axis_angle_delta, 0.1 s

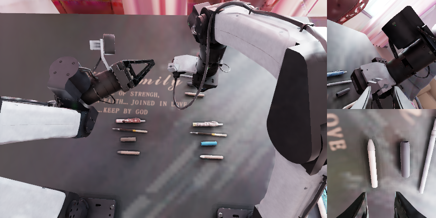R 376 -93 55, 1 0 -100, 99 -11 1, 29. L 356 62 176, 56 -83 0, -55 -37 75, 23. Camera 59 -11 557, 41 6 -91, 7 -100 -3

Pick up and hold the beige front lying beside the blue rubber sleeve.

right position: -0.4 0.2 -0.2; rotation: -0.31 0.81 0.50 1.8; gripper: 2.9
left gripper: 2.2
